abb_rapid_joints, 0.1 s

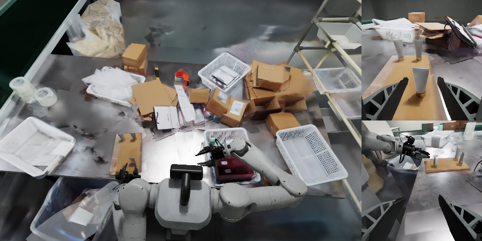R joints -24 -12 2 -114 53 3 57, 275 -78 205, -16 86 -48, 99 13 -11, 59. L joints -26 93 63 -128 -19 -3 -18, 247 340 109, 94 10 -33, 11 -99 1, 54. Camera -164 21 1305, 54 2 -84, 7 -100 2
T_ROB_R: MoveAbsJ [-24.2,-12.4,2.3,-114.4,53.4,2.6,57.5], vmax, fine, tool0;
T_ROB_R: g_MoveTo 59.2;
T_ROB_L: MoveAbsJ [-26.1,93.3,63.4,-128.4,-19.0,-3.0,-17.6], vmax, fine, tool0;
T_ROB_L: g_MoveTo 54.1;

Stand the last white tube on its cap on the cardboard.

T_ROB_R: g_MoveTo 60.0;
T_ROB_L: MoveAbsJ [-19.6,95.1,59.6,-137.7,-22.9,0.2,-18.4], vmax, fine, tool0;
T_ROB_L: g_MoveTo 54.3;
